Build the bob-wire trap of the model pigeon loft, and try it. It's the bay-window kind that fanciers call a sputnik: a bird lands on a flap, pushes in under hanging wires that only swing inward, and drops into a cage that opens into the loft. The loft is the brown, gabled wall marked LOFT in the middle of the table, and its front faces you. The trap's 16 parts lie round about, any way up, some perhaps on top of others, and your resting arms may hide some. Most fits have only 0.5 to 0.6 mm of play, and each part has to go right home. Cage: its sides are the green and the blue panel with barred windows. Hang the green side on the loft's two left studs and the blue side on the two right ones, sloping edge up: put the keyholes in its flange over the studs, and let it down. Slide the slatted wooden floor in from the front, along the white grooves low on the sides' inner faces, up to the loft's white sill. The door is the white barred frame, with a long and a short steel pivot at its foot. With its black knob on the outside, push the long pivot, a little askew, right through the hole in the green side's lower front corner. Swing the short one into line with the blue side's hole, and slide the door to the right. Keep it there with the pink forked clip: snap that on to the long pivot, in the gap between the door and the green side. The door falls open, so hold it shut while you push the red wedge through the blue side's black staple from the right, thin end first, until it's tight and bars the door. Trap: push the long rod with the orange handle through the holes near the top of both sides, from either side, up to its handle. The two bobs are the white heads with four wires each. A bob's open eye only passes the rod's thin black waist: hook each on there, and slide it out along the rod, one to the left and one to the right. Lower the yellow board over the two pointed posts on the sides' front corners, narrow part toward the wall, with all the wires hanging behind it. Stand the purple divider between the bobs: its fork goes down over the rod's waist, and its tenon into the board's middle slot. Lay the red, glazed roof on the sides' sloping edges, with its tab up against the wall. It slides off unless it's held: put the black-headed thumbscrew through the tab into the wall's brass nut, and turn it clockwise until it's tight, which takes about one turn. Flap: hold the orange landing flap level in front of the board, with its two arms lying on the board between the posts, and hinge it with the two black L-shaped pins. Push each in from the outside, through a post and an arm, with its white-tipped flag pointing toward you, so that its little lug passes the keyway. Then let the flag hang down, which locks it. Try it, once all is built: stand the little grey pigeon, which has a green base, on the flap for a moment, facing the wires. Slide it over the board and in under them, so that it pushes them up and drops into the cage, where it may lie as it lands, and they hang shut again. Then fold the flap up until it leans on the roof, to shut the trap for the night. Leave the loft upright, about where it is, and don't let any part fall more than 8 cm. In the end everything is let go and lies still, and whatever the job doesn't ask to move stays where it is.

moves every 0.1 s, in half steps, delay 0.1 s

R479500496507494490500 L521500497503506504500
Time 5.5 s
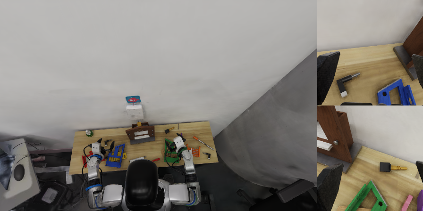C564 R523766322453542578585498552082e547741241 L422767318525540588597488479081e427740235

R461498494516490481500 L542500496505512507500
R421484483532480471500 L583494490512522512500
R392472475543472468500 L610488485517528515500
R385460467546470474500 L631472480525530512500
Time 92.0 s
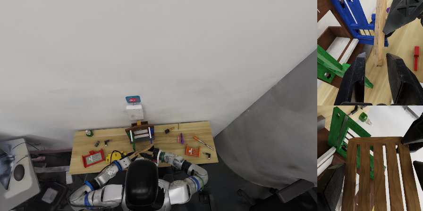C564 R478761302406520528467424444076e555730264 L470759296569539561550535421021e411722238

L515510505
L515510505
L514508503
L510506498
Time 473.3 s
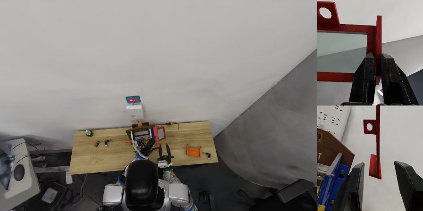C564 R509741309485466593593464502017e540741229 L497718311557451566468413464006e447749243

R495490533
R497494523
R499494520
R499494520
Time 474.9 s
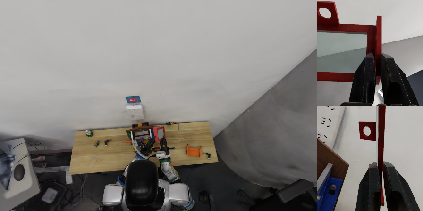C564 R508738318487466593593464500004e538744236 L497719311557452566468413464006e447749243

hold
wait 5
L501498498500500500514
L501498498500502500512
L500500500499500502509
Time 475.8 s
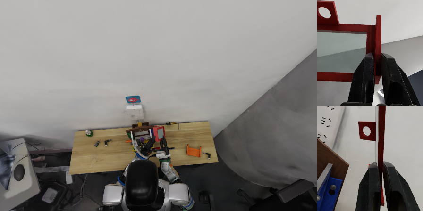C564 R508739318487467593593464500004e538744236 L497718311557451566467413463015e447749243

L499504502
L496504503
L496504503
L492510494
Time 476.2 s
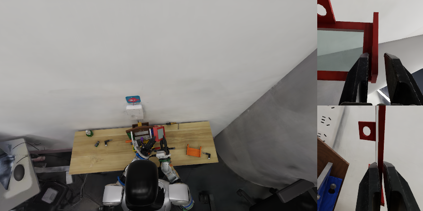C564 R508739318487467593593464500004e538744236 L498718311558451566468413463016e447749242

L487514487
L484512483
L488504488
L490504488
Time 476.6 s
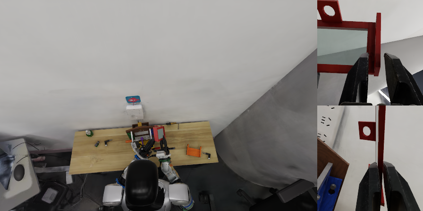C564 R508738318487466593593464500004e538744236 L495720309558453566469412464016e445748240

L490506488
L488508488
L487506489e503498481
L490504493e506498483
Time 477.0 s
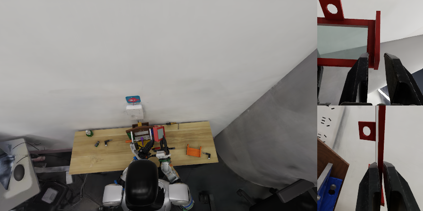C564 R508738318487466593593464500004e538744236 L494722306558452566468412464016e444748237

L493500496
hold
hold
hold
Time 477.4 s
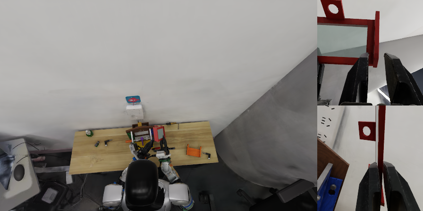C564 R508738318487466593593464500004e538744236 L493722306558452566468412464016e445748236

R521516508495506493497
R539532515489512486497
R578562532478522471497
R607586542470530461497
R615600553462528446497
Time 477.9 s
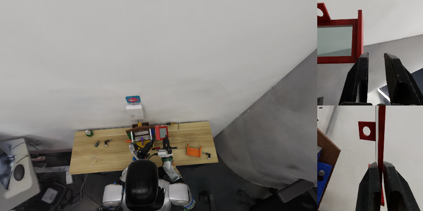C564 R517746322490476597587451496004e541743238 L493722306558452566468412464016e445748236

R614608559453524437497
R570608562451508429497
R532608561446496424497
R501596556451484420497
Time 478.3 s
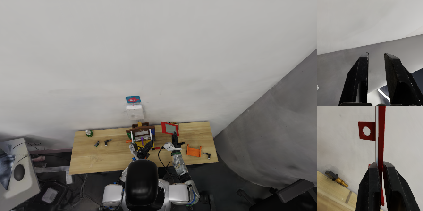C564 R528763332490506599561422511004e545741246 L493722306558452566468412464016e445748236

R495592551452480416497
R510568547465484418497
R524554541471488419497
R538534532483496436497
